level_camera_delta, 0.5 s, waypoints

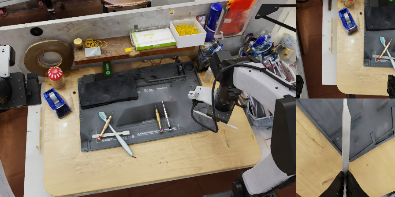R 219 748 406, 0 100 -1, 45 1 89, 6. L -298 500 326, -9 89 46, 98 0 19, 94. Camera 813, 0 84 54, 100 0 0

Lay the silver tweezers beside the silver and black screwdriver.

R432508545500574499494 L500500500
